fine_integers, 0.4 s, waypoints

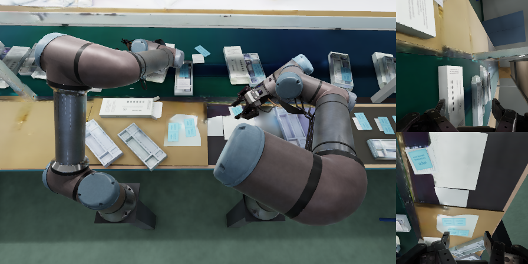R 338 -190 191, -5 61 -79, -100 -10 -1, 60. L 669 422 120, 0 91 -41, 9 41 91, 77. Camera -175 -5 930, 49 -3 -87, -1 -100 2
33783,-18988,19134,-19432,17562,6533,6018,66898,42194,12019,-1245,-25939,-16832,7670

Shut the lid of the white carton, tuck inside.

33746,-19018,19107,-19418,17556,6552,6020,66988,41944,12301,-1201,-26004,-16843,7602
